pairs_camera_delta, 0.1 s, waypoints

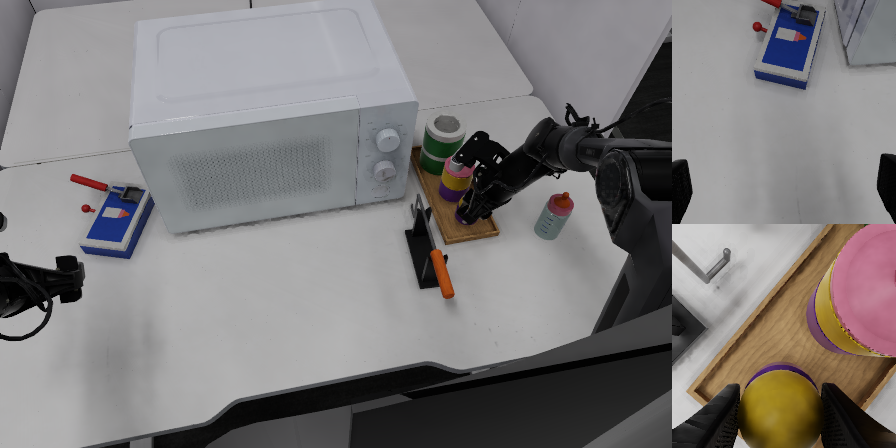R 244 -37 940, -29 34 89, 64 -63 45, 42. L -386 67 667, -9 -8 99, 99 -11 8, 99. Camera 796, 0 -59 -80

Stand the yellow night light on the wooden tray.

R: position x=+0 y=+11 z=+12 rotation rx=-0.5 ry=+0.0 rz=+0.6 grip=-5 | L: position x=+0 y=+0 z=+1 grip=+1
